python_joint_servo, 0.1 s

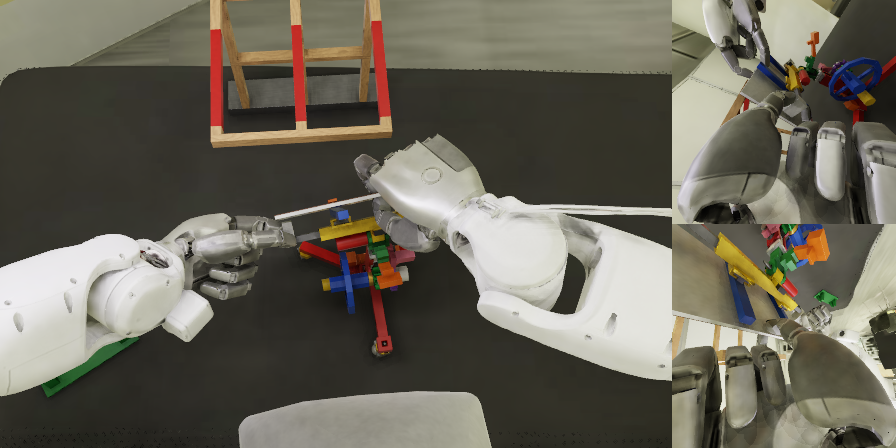R joints 107 -47 -13 117 -83 7 -28, 452 0 286, 26 33 -91, -91 -24 -35, 2, tips -42 -86 190, -41 -93 190, -28 -73 100, -8 -77 94, 10 -85 84. L joints 129 -56 -62 114 27 -1 -3, 418 98 221, 3 -99 -10, 36 10 -93, 17, tips -46 80 192, -46 106 191, -28 77 99, -7 79 94, 11 85 83. Camera 170 35 1015, 32 1 -95, 2 -100 0
right.servo_j([1.863, -0.819, -0.231, 2.036, -1.449, 0.124, -0.489])
right.gripper.move(0.002)
right.move_thumb(-0.042, -0.086, 0.190)
right.move_index(-0.041, -0.093, 0.190)
right.move_middle(-0.028, -0.073, 0.100)
right.move_ring(-0.008, -0.077, 0.094)
right.move_little(0.010, -0.085, 0.084)
left.servo_j([2.253, -0.971, -1.080, 1.989, 0.479, -0.013, -0.055])
left.gripper.move(0.017)
left.move_thumb(-0.046, 0.080, 0.192)
left.move_index(-0.046, 0.106, 0.191)
left.move_middle(-0.028, 0.077, 0.099)
left.move_ring(-0.007, 0.079, 0.094)
left.move_little(0.011, 0.085, 0.083)

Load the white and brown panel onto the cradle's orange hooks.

right.servo_j([1.856, -0.820, -0.238, 2.039, -1.467, 0.110, -0.490])
right.gripper.move(0.000)
right.move_thumb(-0.043, -0.085, 0.190)
right.move_middle(-0.028, -0.073, 0.099)
left.gripper.move(0.000)
left.move_thumb(-0.047, 0.079, 0.192)
